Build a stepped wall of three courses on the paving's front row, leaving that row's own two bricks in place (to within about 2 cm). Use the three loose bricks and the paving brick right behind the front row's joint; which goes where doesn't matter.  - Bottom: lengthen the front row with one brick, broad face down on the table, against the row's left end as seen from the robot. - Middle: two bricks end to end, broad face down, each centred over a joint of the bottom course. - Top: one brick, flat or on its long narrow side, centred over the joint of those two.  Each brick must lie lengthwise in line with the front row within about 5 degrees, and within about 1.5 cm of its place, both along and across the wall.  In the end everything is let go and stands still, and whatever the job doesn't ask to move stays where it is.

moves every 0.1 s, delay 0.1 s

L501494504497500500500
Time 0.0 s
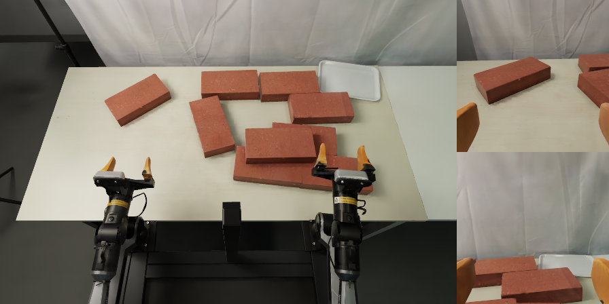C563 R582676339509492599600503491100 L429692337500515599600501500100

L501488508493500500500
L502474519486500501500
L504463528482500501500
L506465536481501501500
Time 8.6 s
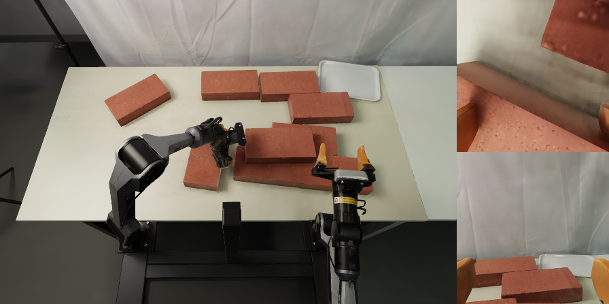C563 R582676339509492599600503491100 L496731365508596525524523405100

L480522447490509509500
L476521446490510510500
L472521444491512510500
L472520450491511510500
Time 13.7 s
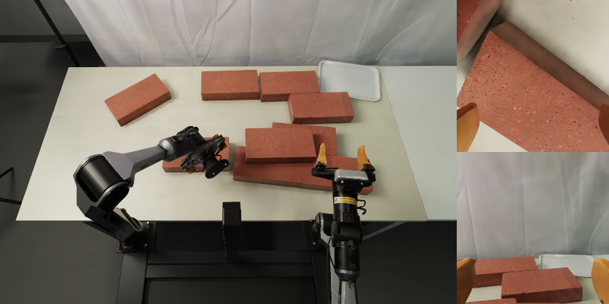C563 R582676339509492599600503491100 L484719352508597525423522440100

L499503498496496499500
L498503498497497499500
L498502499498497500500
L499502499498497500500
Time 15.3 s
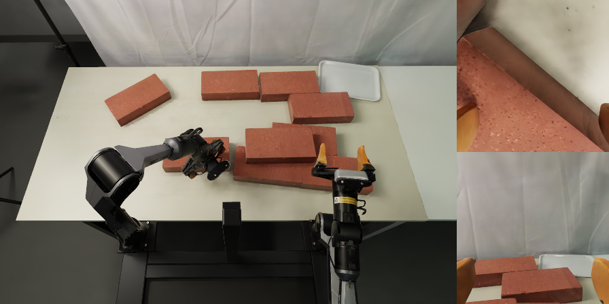C563 R582676339509492599600503491100 L483729351507598519426517435100

L489520494496509503500
L486518491495509504500
L483519487495508506500
L480520482494507507500
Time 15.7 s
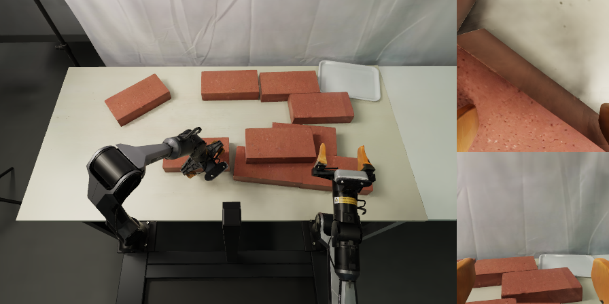C563 R582676339509492599600503491100 L482731352509598518422518440100

L476520477493506508500
L481517474494508506500
L484515470495509505500
L491513470495510505500
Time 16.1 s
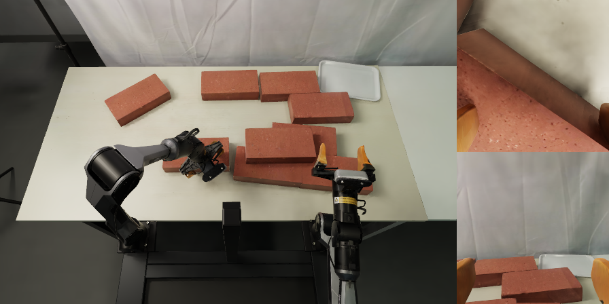C563 R582676339509492599600503491100 L482731352511597520420521444100

L497512473495510505500
L501512476495509505500
L499512478495508505500
L500512480496508505500
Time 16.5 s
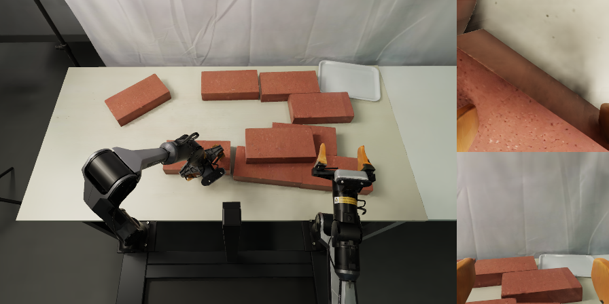C563 R582676339509492599600503491100 L483731349513597520418522447100

L501512482496508505500
L502512483496508505500
L503512484496508505500
L503511485496508505500
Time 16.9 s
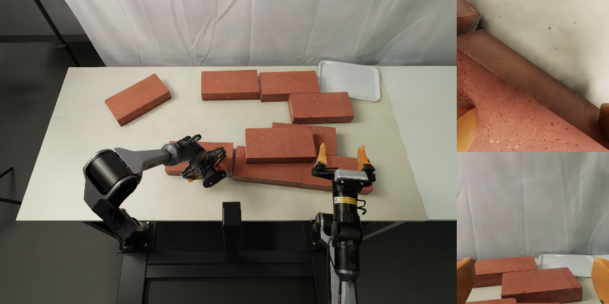C563 R582676339509492599600503491100 L485731348514597519416522450100

L501511486496508505500
L498512486496507505500
L497512487496506505500
L497512487496505505500
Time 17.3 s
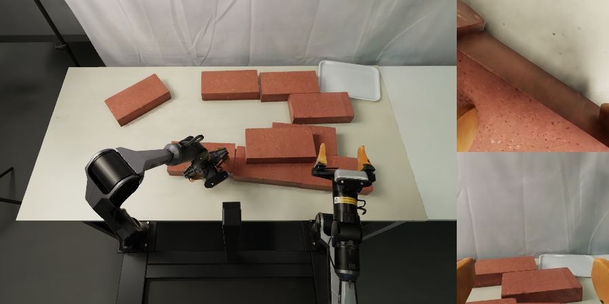C563 R582676339509492599600503491100 L487731347514597519415521452100

L496512487496505505500
L496512486496505505500
L496512487496505505500
L496512487496505505500
L496512487496505505500
L492513487496504505500
L489514487495504506500
L481516487494503508500
L473518488493501509500
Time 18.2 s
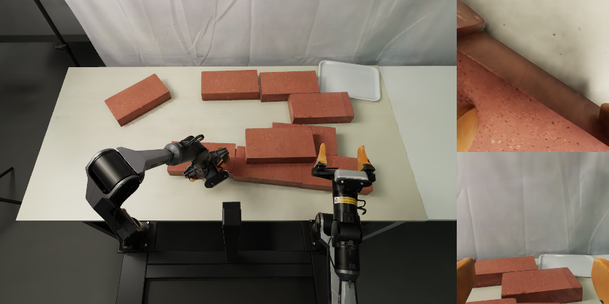C563 R582676339509492599600503491100 L487731347514597519415521452100

L467518487493503509500
L461518487492505509500
L472515487494505507500
L483513485495505506500
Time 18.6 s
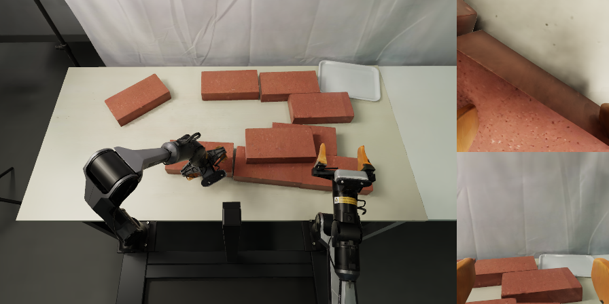C563 R582676339509492599600503491100 L484731349514597518414521454100

L492512484496505505500
L494511484496505504500
L496512484496504504500
L498512482496505505500
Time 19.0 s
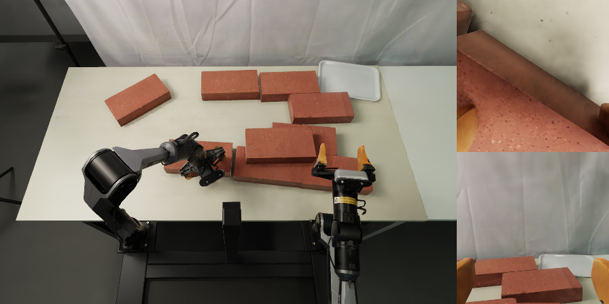C563 R582676339509492599600503491100 L484731349514597518414521454100

L500512482496505505500
L502512482496504505500
L502512484496505505500
L500512486497505505500
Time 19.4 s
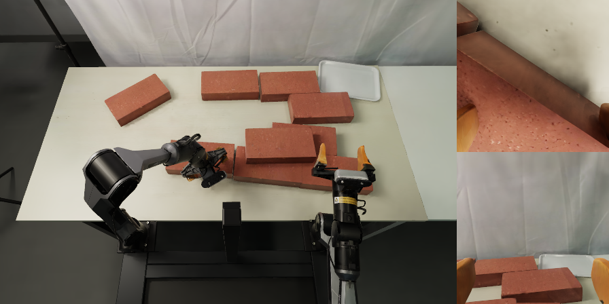C563 R582676339509492599600503491100 L486731347515597518414522454100

L497512487497505506500
L495512487497504506500
L494512488497504506500
L494512488496504505500
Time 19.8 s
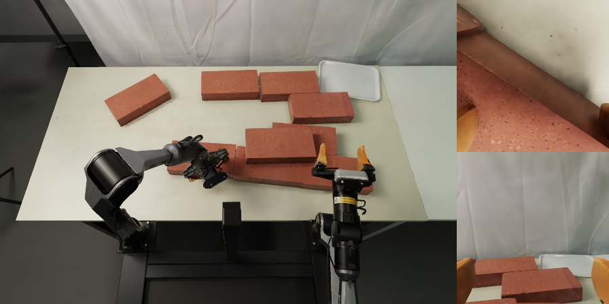C563 R582676339509492599600503491100 L487731347515597518414522454100

L494512488496505505500
L494512488496505505500
L494512488496505505500
L494512488496504505500
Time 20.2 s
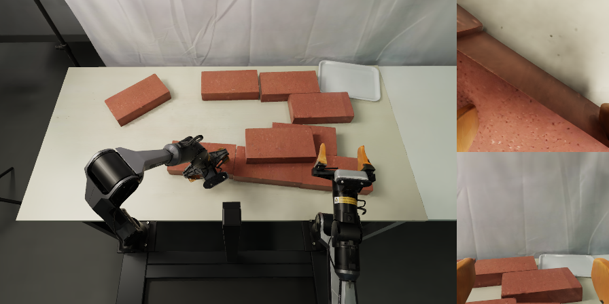C563 R582676339509492599600503491100 L487731347515597519414522455100

L497506493498503503500
L499499498500501501500
L501494497500496500500
L502489496500491499500
L500478499501490500500
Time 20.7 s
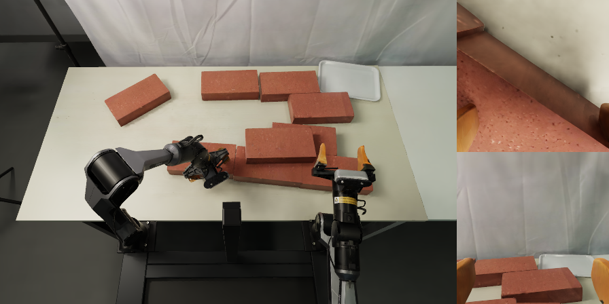C563 R582676339509492599600503491100 L487731347514597518415521451100

L498467503501493501500
L489470516502493502500
L480479526501492503500
L476488527501491503500
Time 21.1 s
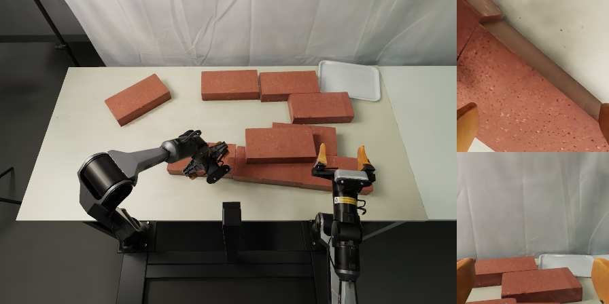C563 R582676339509492599600503491100 L486723348511598519421520442100

L475493530501491504500
L473497531501491505500
L471499535500490505500
L479500524500493504500
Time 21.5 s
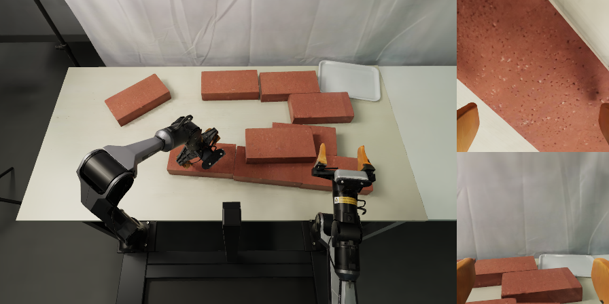C563 R582676339509492599600503491100 L478721359506598520429518432100

L479499524500493504500
L477499527501492504500
L473499533501490504500
L470499535501490505500
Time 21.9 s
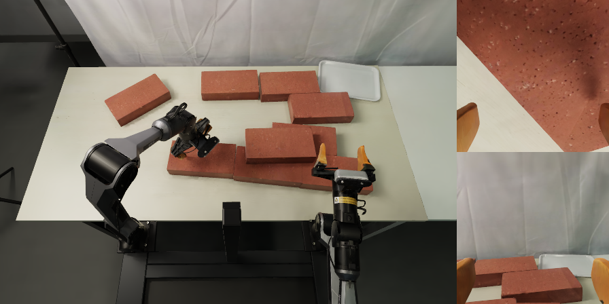C563 R582676339509492599600503491100 L471721367501598520436516425100

L470499535501490505500
L470498535501490505500
L470498535501491504500
L470498535501491504500
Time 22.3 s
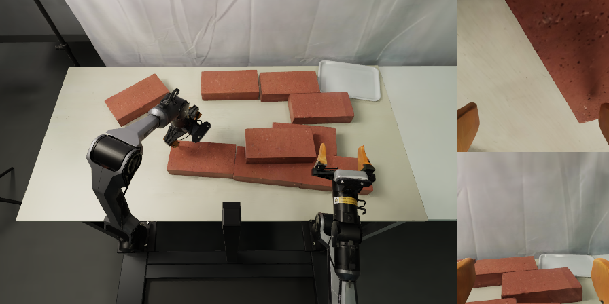C563 R582676339509492599600503491100 L461721379495598520446514417100

L470498535502491504500
L469498535502492504500
L469498535502492504500
L470497535502492504500
